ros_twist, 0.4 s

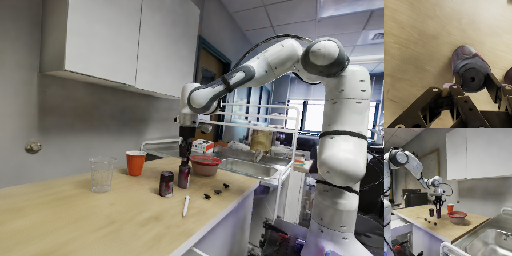R 541 65 258, -1 0 -100, -36 93 0, 38. Camera 85 741 464, 54 -84 -6, -83 -54 9

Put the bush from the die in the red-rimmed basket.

twist: {linear: {x: 0.001, y: -0.002, z: 0.043}, angular: {x: 0.00, y: 0.00, z: 0.00}}
gripper: {position: 0.000}
